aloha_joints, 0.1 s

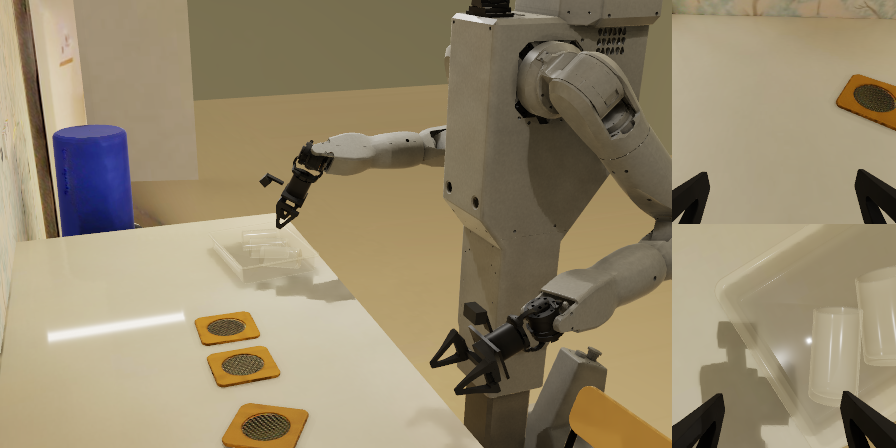R joints 28 -40 -20 113 -89 -54 -52, 403 -538 177, 39 -20 -90, -46 -89 0, 70. L joints -40 5 22 -122 11 17 17, 366 385 187, 93 -1 -38, -1 -100 0, 89. Torso joints -191. Base. Head -12 57. Camera 969 1436 912, -33 -88 -34, -94 35 0
[-0.705, 0.082, 0.384, -2.136, 0.196, 0.289, 0.294, 0.99, 0.489, -0.704, -0.343, 1.969, -1.557, -0.934, -0.911, 0.78, -0.191, 0.000, 0.000, 0.000, -0.204, 0.989]

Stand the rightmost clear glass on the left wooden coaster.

[-0.705, 0.082, 0.384, -2.136, 0.196, 0.289, 0.294, 0.99, 0.516, -0.809, -0.343, 1.909, -1.612, -0.934, -0.847, 0.79, -0.191, 0.000, 0.000, 0.000, -0.204, 0.989]
